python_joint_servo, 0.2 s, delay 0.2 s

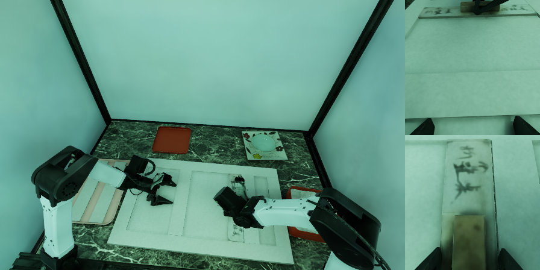R joints 58 104 52 -14 33 51, 281 -145 32, 63 -3 -77, -4 -100 0, 56. L joints -22 118 50 12 56 51, 303 123 23, -2 -89 -45, -100 3 0, 79. Camera -111 -31 817, 69 5 -72, 8 -100 1
right.servo_j([1.014, 1.821, 0.905, -0.237, 0.578, 0.882])
right.gripper.move(0.056)
left.servo_j([-0.390, 2.052, 0.868, 0.213, 0.984, 0.891])
left.gripper.move(0.079)

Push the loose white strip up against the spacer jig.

left.servo_j([-0.479, 2.104, 0.901, 0.330, 0.903, 0.761])
left.gripper.move(0.080)
